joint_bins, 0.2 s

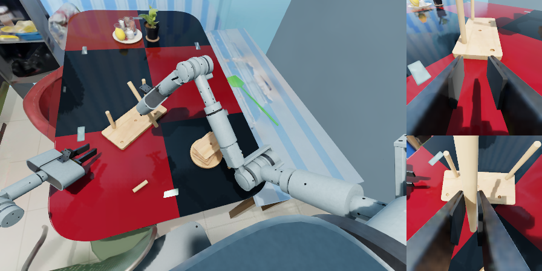R joints 148 -95 -97 -82 12 92 -18, 665 -130 218, 47 27 -84, 51 -86 1, 14. L joints -134 -61 166 -80 -45 -1 8, 648 118 70, 50 -75 -44, -83 -55 -1, 30. Base. Head -29 60. Camera 168 -27 812, 41 -35 -84, -46 -88 14

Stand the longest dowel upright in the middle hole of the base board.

123 125 129 142 126 79 134 0 128 128 128 128 128 128 128 89 128 128 128 128 128
